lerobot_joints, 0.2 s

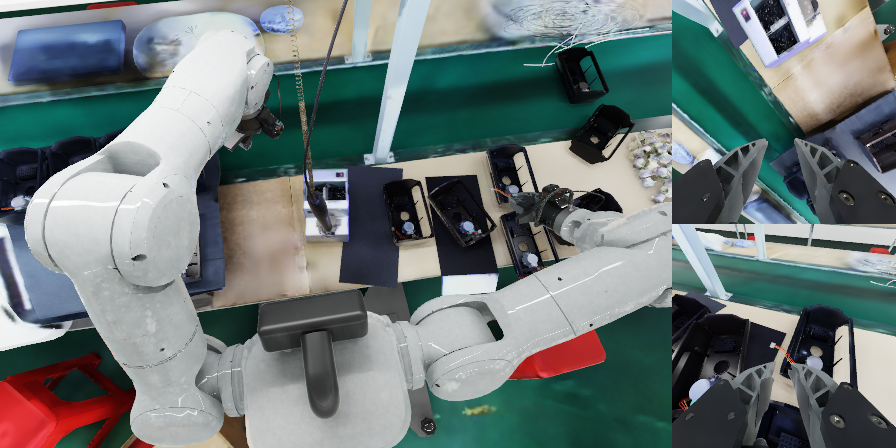R joints -120 30 39 -85 119 -36 38, 328 -571 111, 71 19 -68, 26 -96 1, 21. L joints 120 97 -105 -81 -69 -13 -58, 494 102 308, 18 10 -98, -80 60 -8, 33. Camera 36 -24 965, 32 -5 -95, -14 -99 0
{"right_j1.pos": -120.3, "right_j2.pos": 30.0, "right_j3.pos": 39.2, "right_j4.pos": -85.3, "right_j5.pos": 118.8, "right_j6.pos": -35.7, "right_j7.pos": 37.7, "right_grip.pos": 27, "left_j1.pos": 120.5, "left_j2.pos": 97.4, "left_j3.pos": -104.9, "left_j4.pos": -80.6, "left_j5.pos": -69.5, "left_j6.pos": -12.9, "left_j7.pos": -58.0, "left_grip.pos": 41}

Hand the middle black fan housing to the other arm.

{"right_j1.pos": -119.8, "right_j2.pos": 32.6, "right_j3.pos": 33.7, "right_j4.pos": -92.5, "right_j5.pos": 114.1, "right_j6.pos": -44.5, "right_j7.pos": 37.4, "right_grip.pos": 28, "left_j1.pos": 120.5, "left_j2.pos": 97.4, "left_j3.pos": -104.9, "left_j4.pos": -80.6, "left_j5.pos": -69.5, "left_j6.pos": -12.9, "left_j7.pos": -58.0, "left_grip.pos": 42}
